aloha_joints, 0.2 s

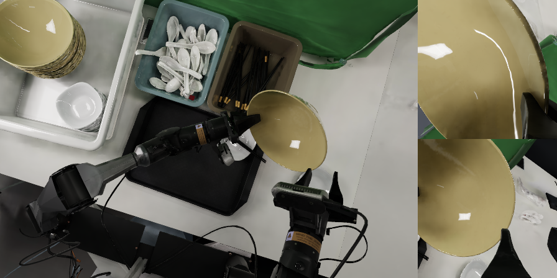R joints 0 64 -81 -14 52 -15, 335 -333 395, 83 -19 -52, 13 -85 51, 44. L joints -43 128 -96 26 -33 100, 439 -194 219, 54 -84 1, 50 32 -80, 3. Camera 301 -111 966, 7 2 -100, 30 -95 0
[-0.748, 2.228, -1.670, 0.457, -0.574, 1.741, 0.03, 0.007, 1.125, -1.409, -0.238, 0.913, -0.259, 0.44]

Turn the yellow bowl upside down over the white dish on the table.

[-0.745, 2.314, -1.765, 0.431, -0.696, 1.802, 0.00, 0.007, 1.125, -1.409, -0.238, 0.913, -0.259, 0.45]
